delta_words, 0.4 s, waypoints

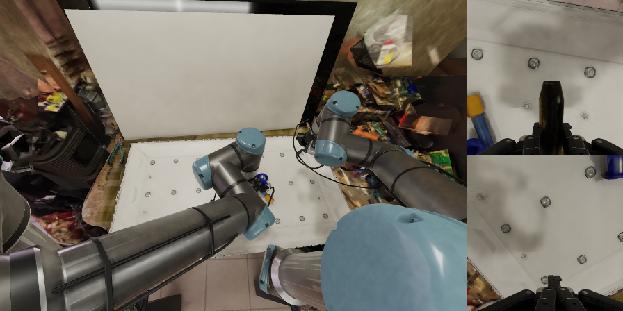R 346 599 458, 11 97 23, -90 0 44, 0. L 74 665 279, 1 100 -5, -96 0 -27, 28. Camera 751, 6 82 57, 100 -7 0

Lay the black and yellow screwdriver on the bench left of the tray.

R right 0 tipaway 0 close 1 L up 28 away 1 tipright 1 close 28
